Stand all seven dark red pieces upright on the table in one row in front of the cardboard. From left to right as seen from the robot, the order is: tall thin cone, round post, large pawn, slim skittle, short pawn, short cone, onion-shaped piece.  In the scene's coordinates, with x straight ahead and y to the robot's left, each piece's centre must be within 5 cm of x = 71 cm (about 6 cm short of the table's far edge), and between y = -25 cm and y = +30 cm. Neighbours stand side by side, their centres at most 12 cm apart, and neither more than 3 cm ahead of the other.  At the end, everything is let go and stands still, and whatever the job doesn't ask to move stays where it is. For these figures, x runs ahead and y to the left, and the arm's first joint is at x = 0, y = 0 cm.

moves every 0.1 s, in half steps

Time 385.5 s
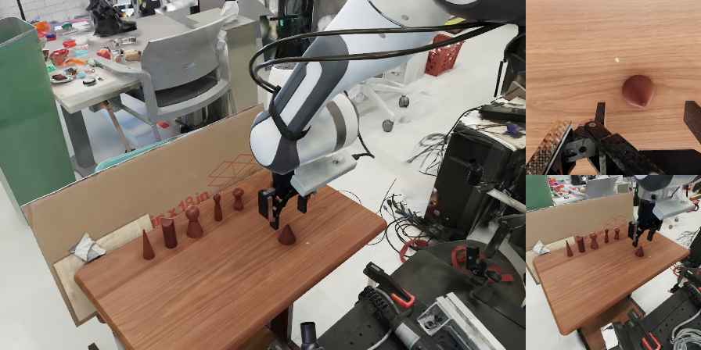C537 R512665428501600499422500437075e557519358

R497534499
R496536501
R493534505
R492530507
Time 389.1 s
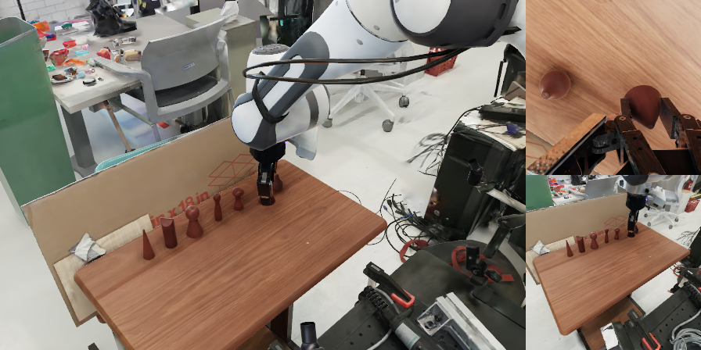C537 R501667452499600501488501401034e556532372

R481504569497440497490
R486504554497456497490
R488516547497470497490
R491524540497478497490
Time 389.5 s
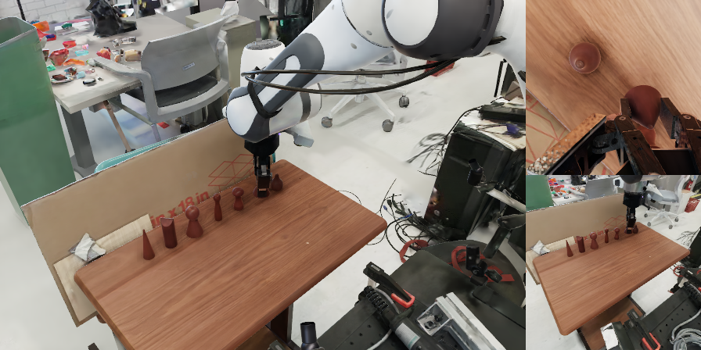C537 R498668459499600501507501400034e555538376

R492526535495482498490
R495526532495486498490
R499520530497488497490
R500512523497490497490
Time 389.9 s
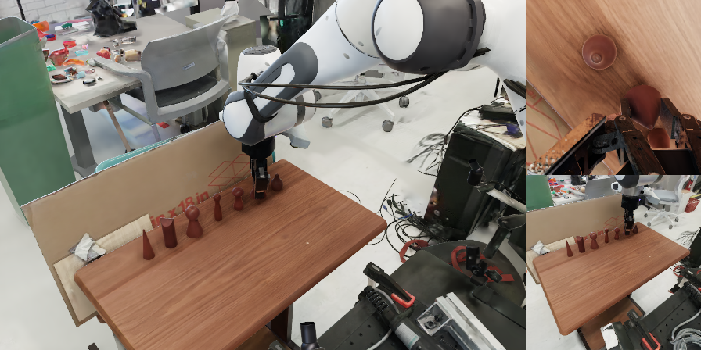C537 R496672462499600501512501401034e554543379

R504510518497492497490
R504510511497492497490
R505512509497494497490
R507512508497494497490
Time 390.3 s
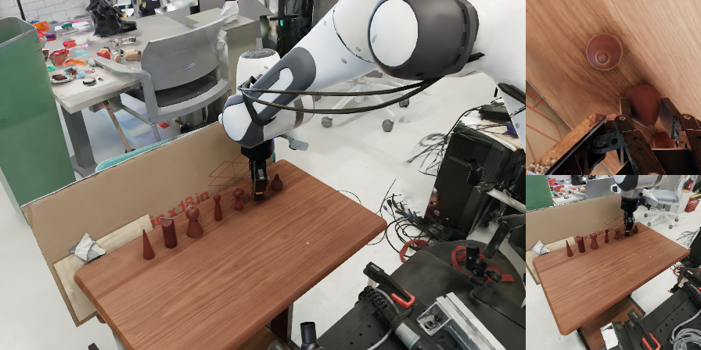C537 R496674463499600501512501401034e554545380

R507512508497494497490
R507508508497494499490
R505502509497494499490
R505500509497494499490
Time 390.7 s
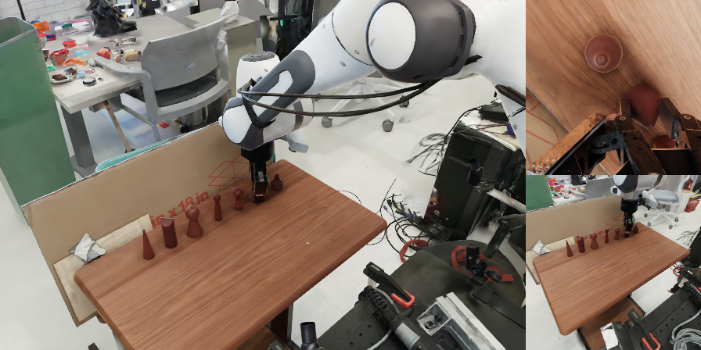C537 R496676463499600500512500401034e554546380

R507500508497494499490
R507500508497494499490
R507500506497494499490
R507500506497494499490
R506500504
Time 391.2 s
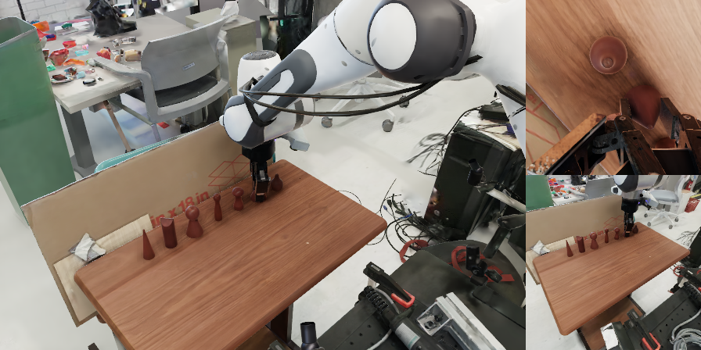C537 R497676464499600500514500401034e554547381

R503500501499498498528
R500500500499500498528
R499500498499500498528
R497500499500500500520
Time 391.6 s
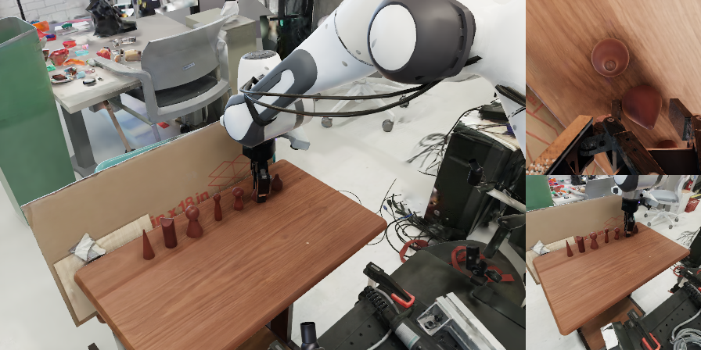C537 R497676464500600499515499401050e554547381

R497498499502500499511
hold
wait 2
R500478500
R500458500
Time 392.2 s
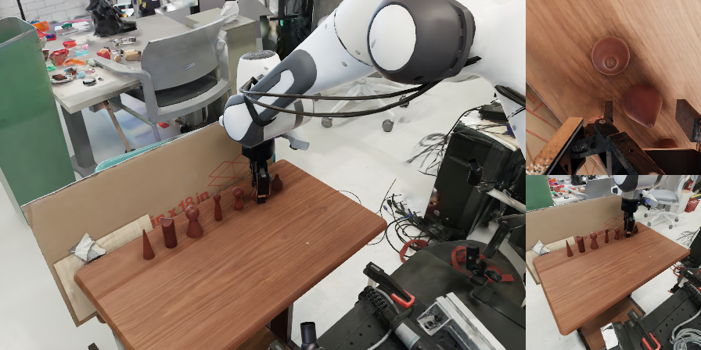C537 R496675464500600499516499401062e554547381

R502420499
R502386495
R509354484497502499526
R514334474497502499526
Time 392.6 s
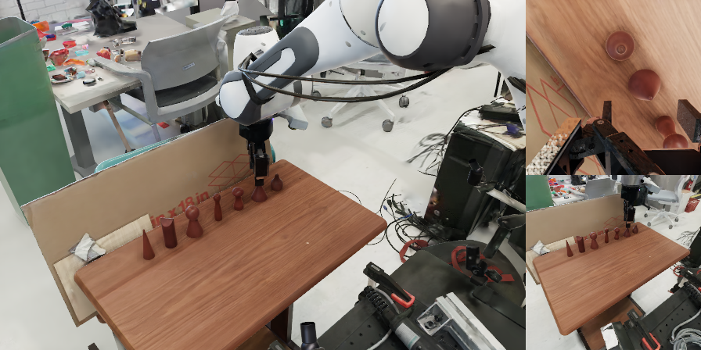C537 R496664466500600501516501401064e555542379

R530338444496502500524
R545350415496502501515
R555374396494502502506
R562394387
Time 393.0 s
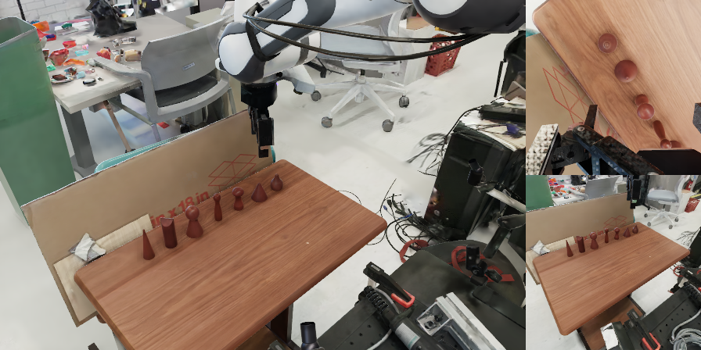C537 R498639460501600501516501401088e560527369

R551430408
R541462431
R527486453
R520500467
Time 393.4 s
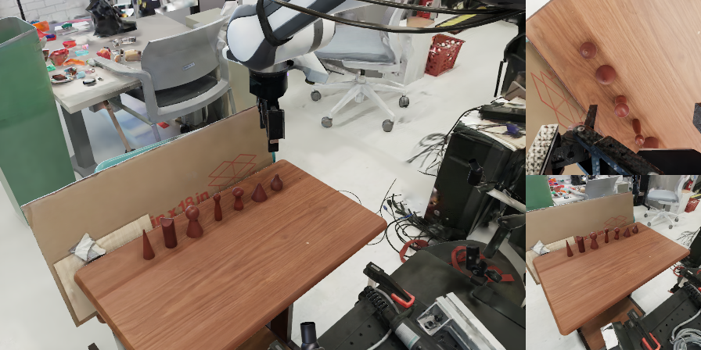C537 R502632453502600501515501401088e564519362

R512502476
R509500479
R507496485
R505494492
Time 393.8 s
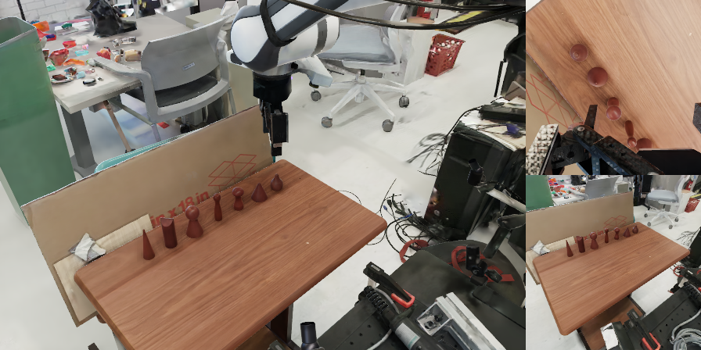C537 R504633451501600498515498401088e565518361

R501494497
hold
R496500501
R497504503
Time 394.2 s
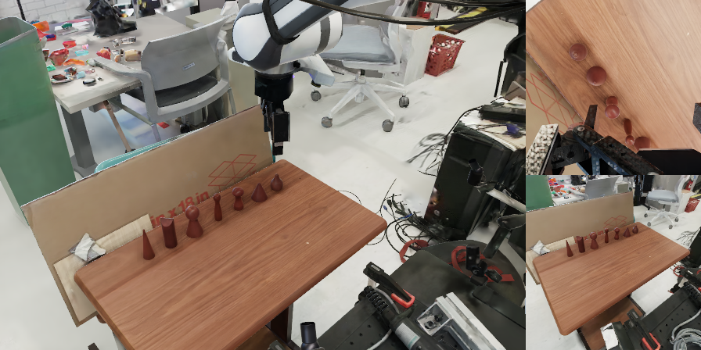C537 R504632450500600499515499401088e565517360

R497504503
R499502503
R499502503
R499502503
R499502503
R499502503
R499502503
R499502503
R499502503
R499502503
R499502503
R499502503
R499502503
R499502503
R499502503
R499500503
R500500504
R500498504
R499498503
R499500503
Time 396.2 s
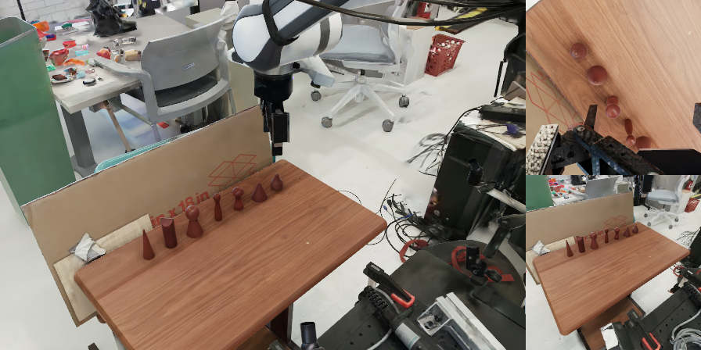C537 R504632450500600499515499401088e565517360

hold
hold
hold
hold
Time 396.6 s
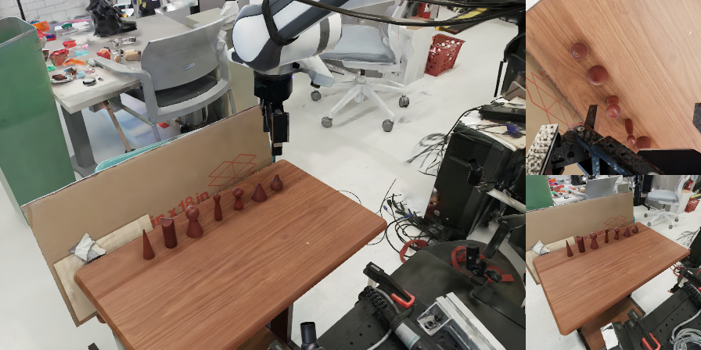C537 R504632450500600499515499401088e565517360

done
